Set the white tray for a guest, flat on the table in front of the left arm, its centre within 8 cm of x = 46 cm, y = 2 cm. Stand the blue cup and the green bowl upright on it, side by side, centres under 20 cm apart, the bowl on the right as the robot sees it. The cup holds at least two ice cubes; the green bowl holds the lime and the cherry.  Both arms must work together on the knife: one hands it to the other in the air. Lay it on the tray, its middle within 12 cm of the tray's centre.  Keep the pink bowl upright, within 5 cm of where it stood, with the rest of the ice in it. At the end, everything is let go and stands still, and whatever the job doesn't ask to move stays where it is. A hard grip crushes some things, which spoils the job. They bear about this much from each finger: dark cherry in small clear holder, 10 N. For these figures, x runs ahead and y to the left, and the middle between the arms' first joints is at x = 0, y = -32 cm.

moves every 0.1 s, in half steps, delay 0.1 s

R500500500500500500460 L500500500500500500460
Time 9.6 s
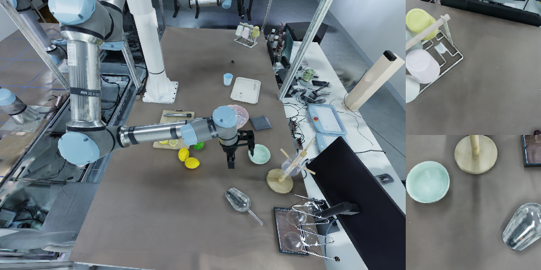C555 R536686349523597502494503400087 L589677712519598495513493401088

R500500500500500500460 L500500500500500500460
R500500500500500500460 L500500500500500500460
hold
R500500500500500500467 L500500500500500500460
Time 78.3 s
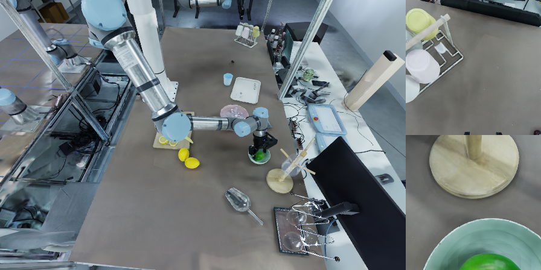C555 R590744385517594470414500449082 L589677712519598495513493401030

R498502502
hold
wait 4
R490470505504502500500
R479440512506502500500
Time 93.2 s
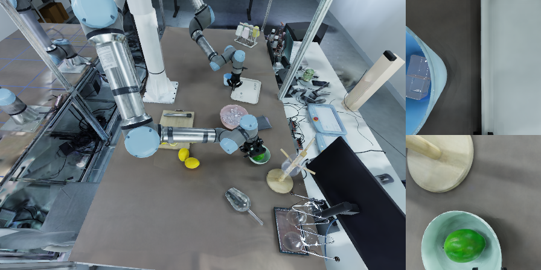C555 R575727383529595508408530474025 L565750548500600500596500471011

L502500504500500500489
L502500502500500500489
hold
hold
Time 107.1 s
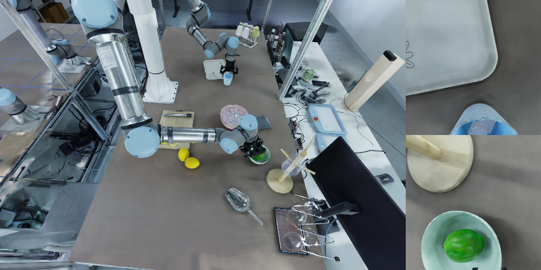C555 R575727383529595508408530474025 L555738570500600500600500492088

L498504500
L498502500500500500460
L498502500500500500460
L498500500500500500460
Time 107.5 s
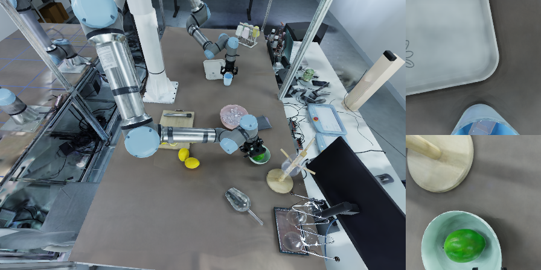C555 R575727383529595508408530474025 L555738570500600500600500493077

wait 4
L498458502
L498416502
L492388531
L490368559
L490396557
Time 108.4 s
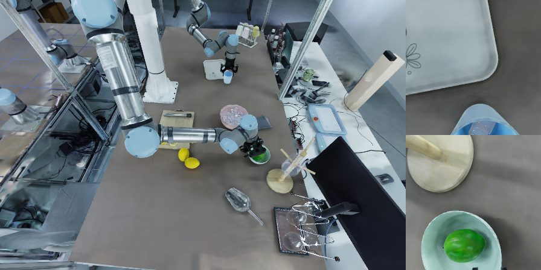C555 R575727383529595508408530474025 L554732571500600500600500493077

L493426545
L496456528
L499474514
L500486506
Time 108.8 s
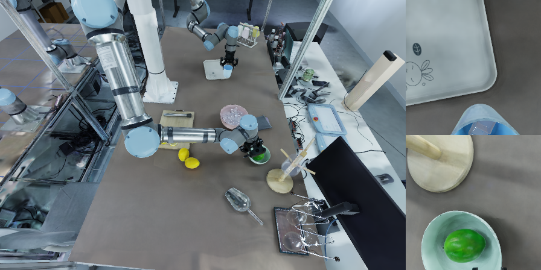C555 R575727383529595508408530474025 L553722577500600500600500493077

L500490502
L502492500
L502496500
hold
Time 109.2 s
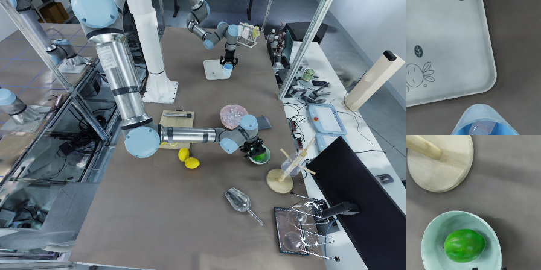C555 R575727383529595508408530474025 L553721578500600500600500493077

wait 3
L499506516
L497520566
L490536639
L480548716
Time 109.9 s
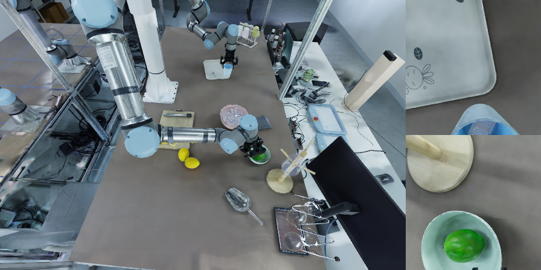C555 R575727383529595508408530474025 L553721581500600500600500493077

L462550777
L465538731
L450530748
L437518743
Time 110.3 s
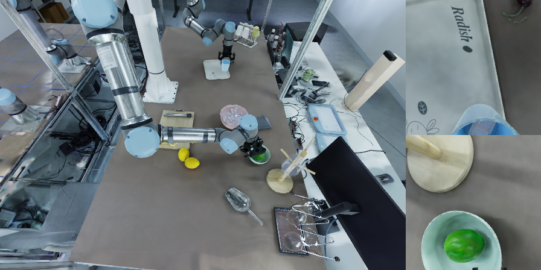C555 R575727383529595508408530474025 L550727608500600500600500493077

L431508734
L438502695
L454498634
L470496580
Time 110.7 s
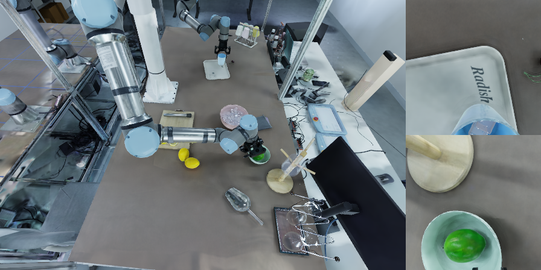C555 R575727383529595508408530474025 L543729635500600500600500493077

L483498541
L491498519
L497498508
L498500504
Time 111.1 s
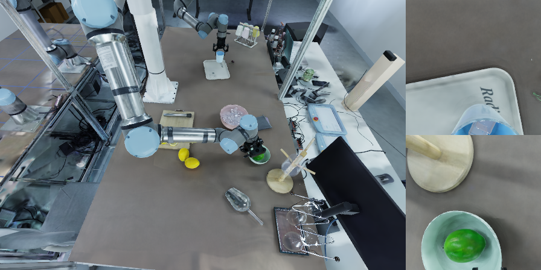C555 R575727383529595508408530474025 L540729642500600500600500493077

hold
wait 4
L500510500
L502520500
L502530502
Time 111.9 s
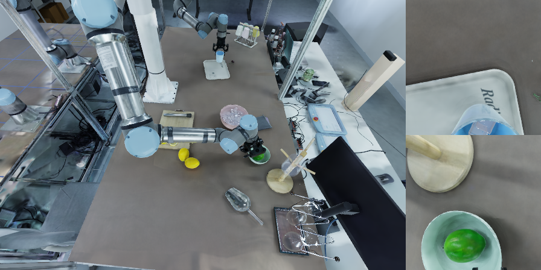C555 R575727383529595508408530474025 L540729643500600500600500493077

L502538502
L502542502
L500542502
L500536500
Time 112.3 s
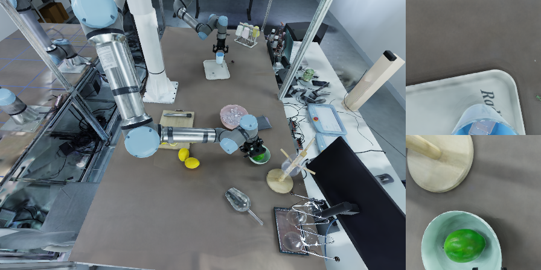C555 R575727383529595508408530474025 L540732643500600499600500493077

L500530500
L500520500502502500514
L500514500502502500511
L500508500502502500511
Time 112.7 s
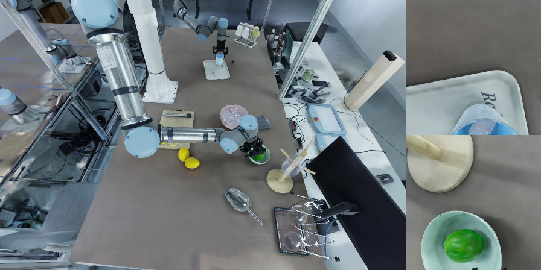C555 R575727383529595508408530474025 L540736643500600500600500492077

L500506500500500500511
L500504500500500502511
hold
hold
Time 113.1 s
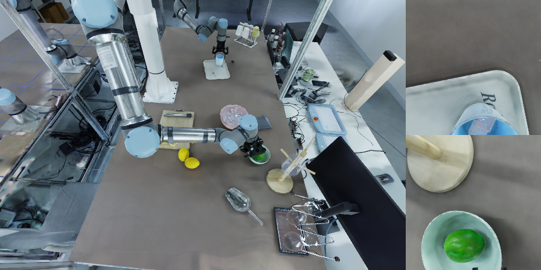C555 R575727383529595508408530474025 L540737643500600500600500492088

hold
hold
hold
hold
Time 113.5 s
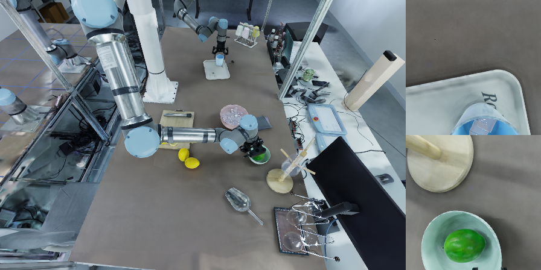C555 R575727383529595508408530474025 L540737643499600500600501492088

hold
L500452500
L500408500
L522376502500510498500
L543362507500520498500
L579364512500534498460
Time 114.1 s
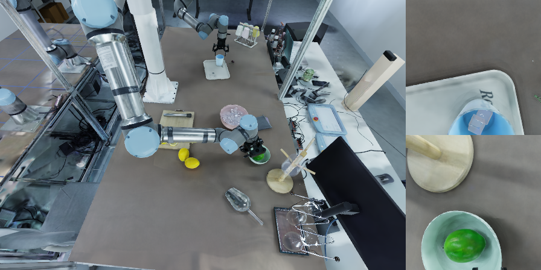C555 R575727383529595508408530474025 L541729643499600500600501491088

L607370514500546500460
L591404511500538500460
L567434509500528500490
L538464505500516500462
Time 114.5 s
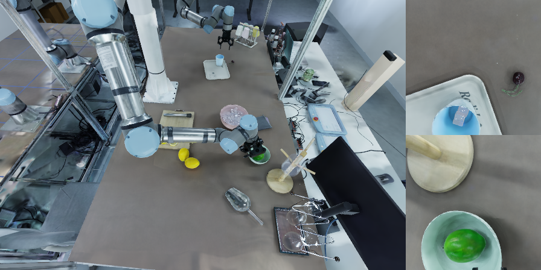C555 R575727383529595508408530474025 L552714645500600500597500476069

L518482503500508500476
L508492501500504500490
L504496500500502500490
hold
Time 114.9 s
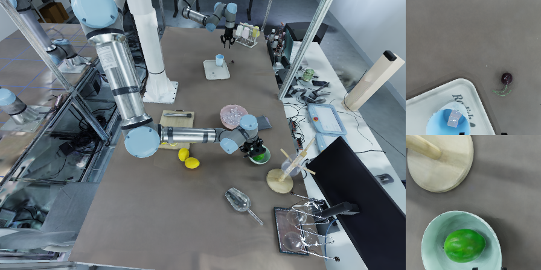C555 R575727383529595508408530474025 L555710645500600500596500471040

hold
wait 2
L506516500500506500500
L522550500500524500500
L540598501500550500500
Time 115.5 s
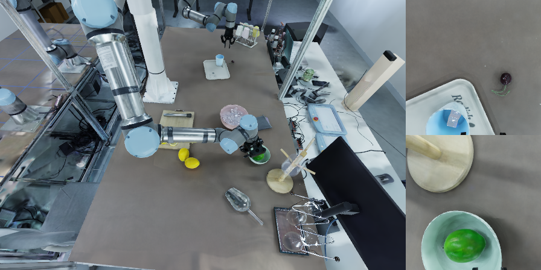C555 R575727383529595508408530474025 L556711645500600500595500470038

L556644504500574500500
L563674507500588500500
L557678510500590500500
L543650511500576500500
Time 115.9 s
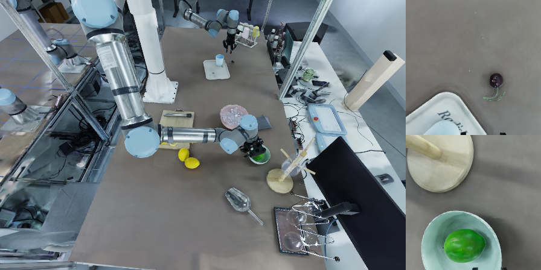C555 R575727383529595508408530474025 L562725646500600500585500447038

L527606508500554500500
L514564505500534500500
L506534502500518500500
L502516500500508500500
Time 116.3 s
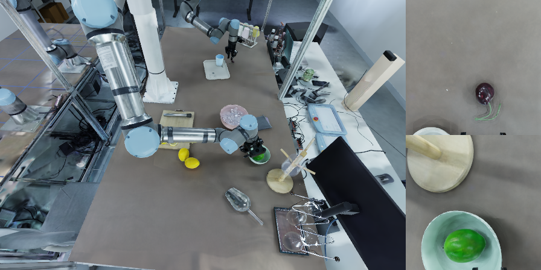C555 R575727383529595508408530474025 L566740647500600500568500427038

L502508500
L500504498
hold
hold
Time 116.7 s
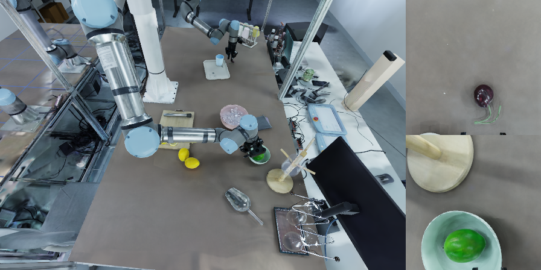C555 R575727383529595508408530474025 L566741647500600500567500425038

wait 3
R494510498
R488520497
R484530495
R479538493
R485542493
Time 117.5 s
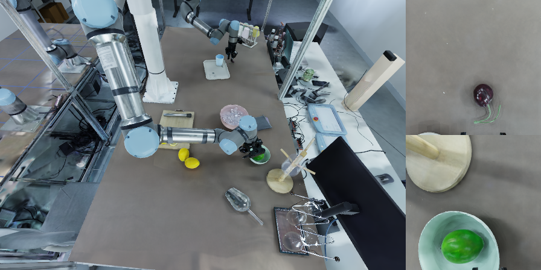C555 R574728383529595508408530474025 L566741647500600500567500425038

R493544492
R502546494
R508548495
R512546499
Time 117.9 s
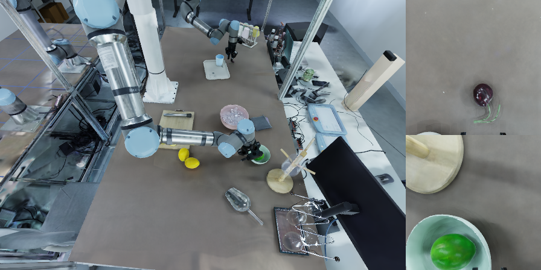C555 R572733382529595508408530475025 L566741647500600500567500425038

R514546501
R512538501
R510532503
R506522504
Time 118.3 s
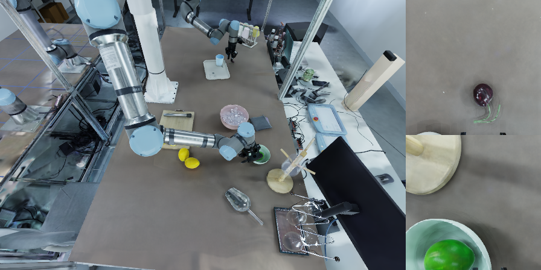C555 R574739382529595508408530475025 L566741647500600500567500425038

R504514502
R502508502500500500474
R502504502500500500474
R502502502500500500474
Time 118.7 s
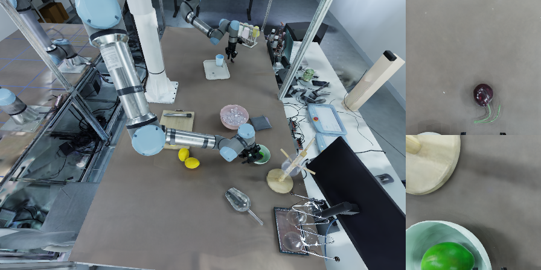C555 R574740382529595508408530475025 L566741647500600500567500425038

hold
R500502502500500500485
hold
hold
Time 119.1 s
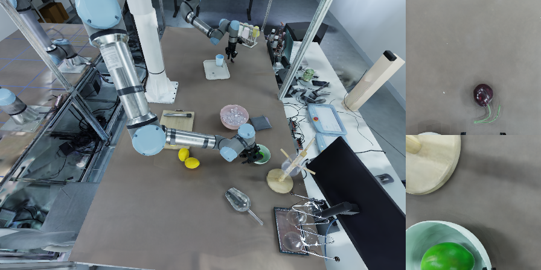C555 R575741382529595508408530475003 L566741647500600500567500425038

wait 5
R498452500
R498406500
R494370525
R489348547
R480352584
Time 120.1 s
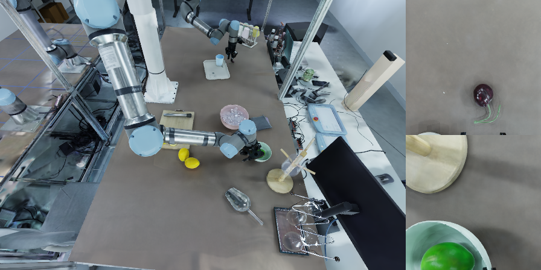C555 R575732383529595508408530474003 L566741647500600500567500425038

R474360612
R477396594
R473402604
R470406614
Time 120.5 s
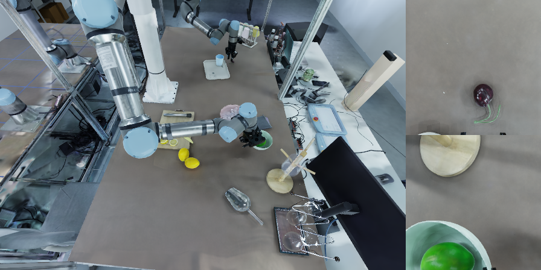C555 R573716394529595508408530475003 L566741647500600500567500425038

R469398629
R466390641
R474414612
R472410616
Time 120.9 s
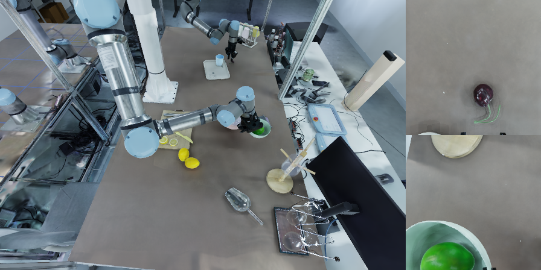C555 R569705409529595508408530475003 L566741647500600500567500425038

R473408620
R477426594
R483446569
R489468539
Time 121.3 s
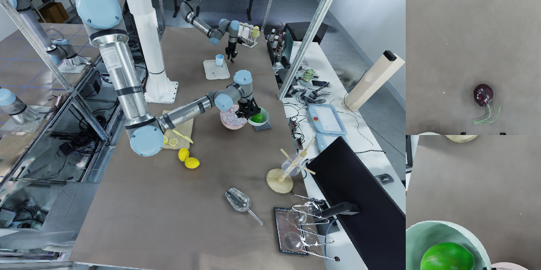C555 R566695422529595508408530475003 L566741647500600500567500425038

R493482521
R497490508
R498496504
hold
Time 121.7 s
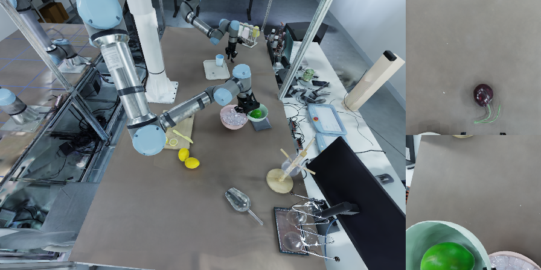C555 R565692426529595508408530475003 L566741647500600500567500425038

hold
R502502496
R502502496
R502502496
R502502496
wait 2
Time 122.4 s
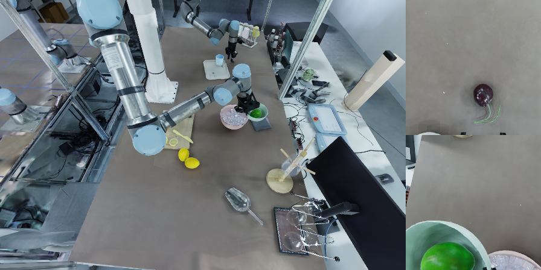C555 R565692426529595508408530475003 L566741647500600500567500425038

hold
R505506512
R521526547498500502497
R544556603496500502497
R565592680494500502497
R575626761492500503497
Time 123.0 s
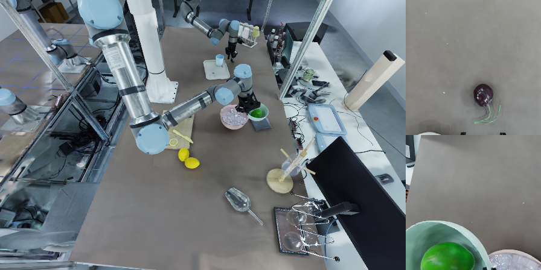C555 R568694430528596508408529475003 L566741647500600500567500425038

R561606728494500502497
R547624793494500502497
R529590727
R510608802
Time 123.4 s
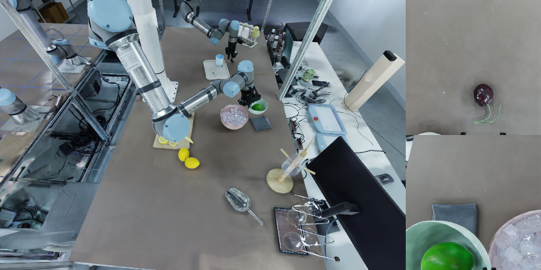C555 R576708459527596505407527474003 L566741647500600500567500425038

R501582739
R473598823498498498497
R473574757
R472552695
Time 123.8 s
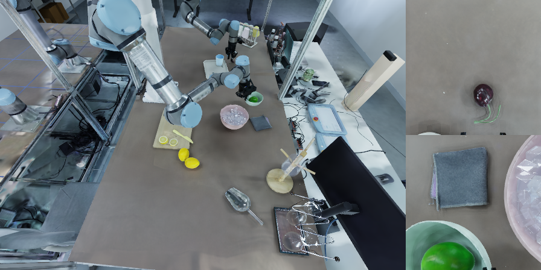C555 R577720490527596504407527474003 L566741647500600500567500425038

R441560767
R449544710
R404554810
R418540751
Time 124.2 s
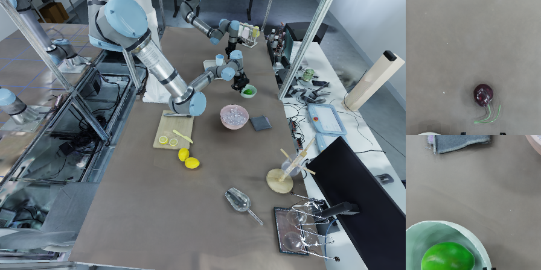C555 R572727518527596503408527473003 L566741647500600500567500425038

R432528691
R394524748504500498497
R412516693
R363512769
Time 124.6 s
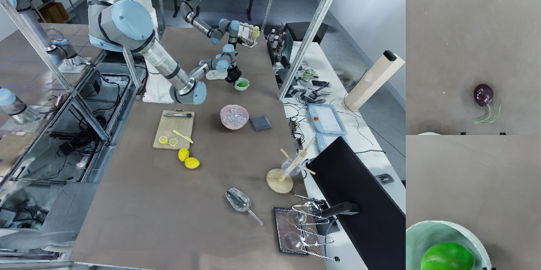C555 R563732546528596503408528473003 L566741647500600500567500425038

R387506713
R352498753506500500497
R382494693
R361484709506500500497
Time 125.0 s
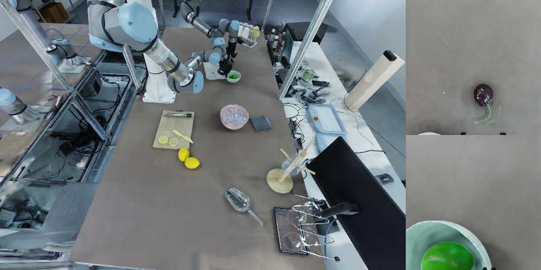C555 R549733573528596505408529473002 L566741647500600500567500425038

R360478699506500500497
R376476669
R407480623
R440486579
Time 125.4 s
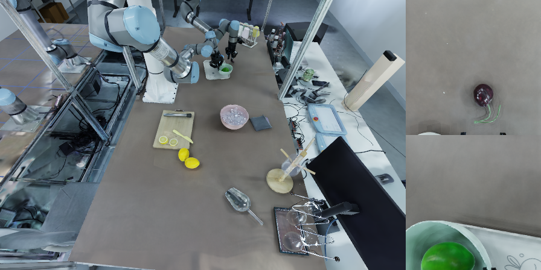C555 R534732596528596507408529474002 L566741647500600500567500425038

R465490545
R480494526
R487494515
R491496511
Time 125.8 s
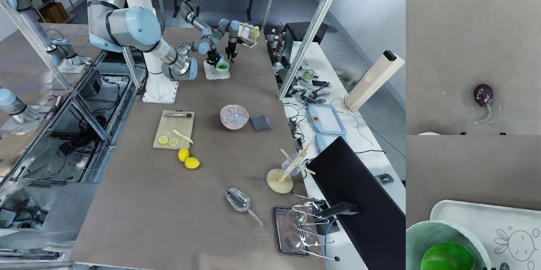C555 R529731602528596507408529474002 L566741647500600500567500425038

R494496506
R496496504
hold
hold
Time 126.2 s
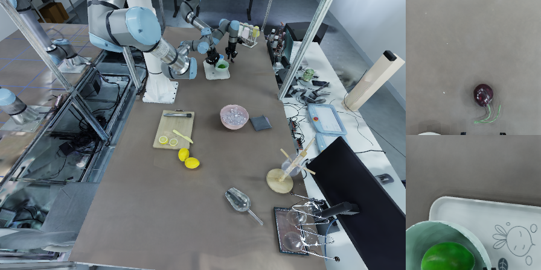C555 R528730604528596507408529474002 L566741647500600500567500425038

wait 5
R502502498
R502514498
R500526496
R500538496
R498544498
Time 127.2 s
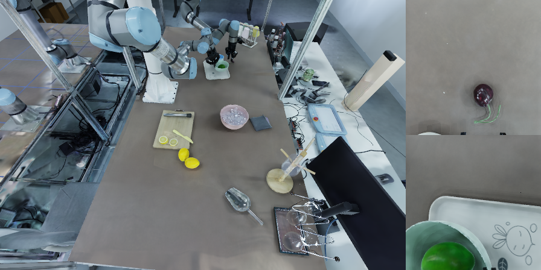C555 R528731604528596508408529474002 L566741647500600500567500425038

R500548500
R500548502
R502540504
R502532506
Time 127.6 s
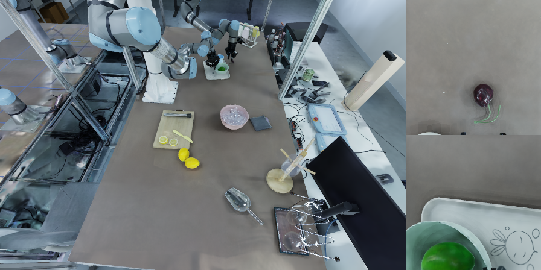C555 R528736603528596507408529474002 L566741647500600500567500425038

R500520504502500498519
R500512504502500498519
R498506504502500498519
R498504502502500500519
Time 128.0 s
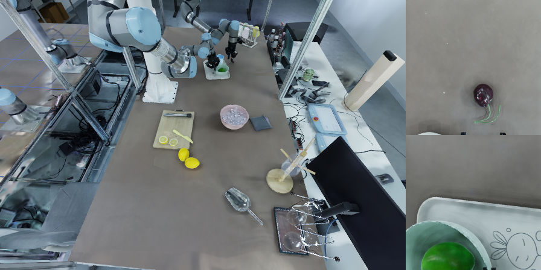C555 R529739603529595508408530474007 L566741647500600500567500425038

R496506500500500500510
R496506500
R496506498
R498504498
